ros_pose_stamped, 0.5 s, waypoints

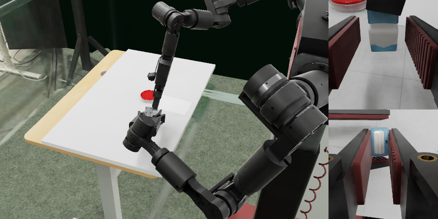R 477 42 91, 20 3 -98, 16 -99 0, 13. L 480 50 54, 16 -91 -37, -99 -17 -1, 39. Camera 62 1068 915, 27 -74 -61, -94 -35 0
right_pose: {position: {x: 0.4773, y: 0.0415, z: 0.0907}, orientation: {x: -0.991, y: -0.082, z: -0.102, w: 0.008}}
right_gripper: {position: 0.0132}
left_pose: {position: {x: 0.4803, y: 0.0496, z: 0.0537}, orientation: {x: 0.632, y: -0.535, z: 0.431, w: 0.359}}
left_gripper: {position: 0.0394}

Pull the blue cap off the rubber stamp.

right_pose: {position: {x: 0.4772, y: 0.0416, z: 0.0906}, orientation: {x: -0.991, y: -0.083, z: -0.101, w: 0.008}}
right_gripper: {position: 0.0000}
left_pose: {position: {x: 0.4800, y: 0.0495, z: 0.0513}, orientation: {x: 0.634, y: -0.534, z: 0.430, w: 0.358}}
left_gripper: {position: 0.0289}
